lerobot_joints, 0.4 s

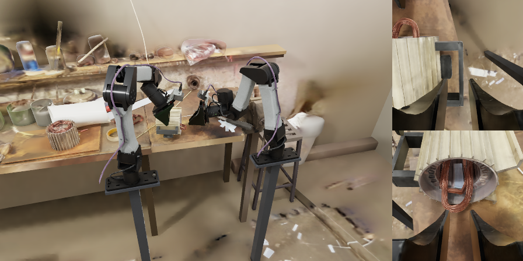R joints 33 108 31 64 -41 -5, 283 4 72, 26 95 -16, 96 -27 -5, 24. L joints -25 90 70 -65 35 79, 227 126 124, -18 -55 -81, -96 28 3, 25. Camera -859 257 817, 80 -19 -57, -24 -97 0
{"right_j1.pos": 33.1, "right_j2.pos": 107.8, "right_j3.pos": 31.3, "right_j4.pos": 64.4, "right_j5.pos": -41.0, "right_j6.pos": -5.2, "right_grip.pos": 28, "left_j1.pos": -25.5, "left_j2.pos": 90.1, "left_j3.pos": 69.7, "left_j4.pos": -64.6, "left_j5.pos": 35.3, "left_j6.pos": 78.8, "left_grip.pos": 29}

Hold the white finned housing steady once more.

{"right_j1.pos": 32.3, "right_j2.pos": 104.6, "right_j3.pos": 31.0, "right_j4.pos": 61.8, "right_j5.pos": -43.6, "right_j6.pos": -7.4, "right_grip.pos": 28, "left_j1.pos": -25.3, "left_j2.pos": 88.3, "left_j3.pos": 70.6, "left_j4.pos": -66.7, "left_j5.pos": 34.4, "left_j6.pos": 79.2, "left_grip.pos": 29}
